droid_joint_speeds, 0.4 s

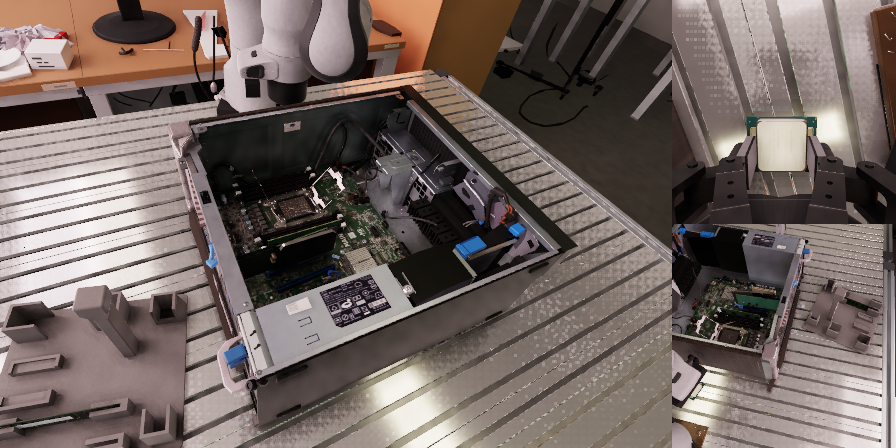R joints 32 9 15 -169 143 184 -65, 145 78 33, 0 0 -100, -97 -24 0, 36. Camera 796 146 525, -66 7 -75, -3 99 12

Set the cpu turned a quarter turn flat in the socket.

[-0.38, -0.04, 0.23, -0.04, -0.11, 0.02, -0.03, 0.76]
